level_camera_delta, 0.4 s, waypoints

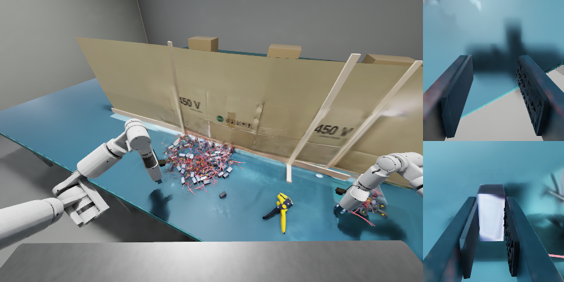R 621 707 291, 5 100 -6, 80 -1 60, 16. L -261 612 393, 0 100 1, 54 1 -84, 33. Base. Camera 768, 0 68 73, 100 0 0

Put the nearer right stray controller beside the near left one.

R358498517500526500484 L500500500500500500501 B500500500
